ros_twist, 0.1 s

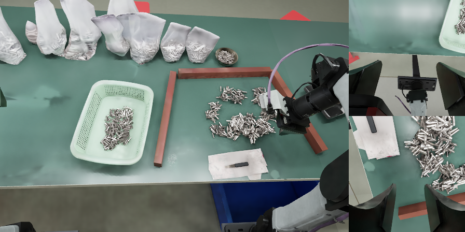R 297 -392 147, 5 35 -94, 100 -5 3, 45. L 271 356 317, 46 2 -89, 1 -100 -1, 87. Camera 2 3 736, 48 -10 -87, -5 -99 9

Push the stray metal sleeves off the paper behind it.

right_twist: {linear: {x: -0.005, y: 0.001, z: 0.001}, angular: {x: 0.04, y: 0.02, z: 0.03}}
right_gripper: {position: 0.045}
left_twist: {linear: {x: 0.000, y: 0.000, z: 0.000}, angular: {x: 0.00, y: 0.00, z: 0.00}}
left_gripper: {position: 0.087}
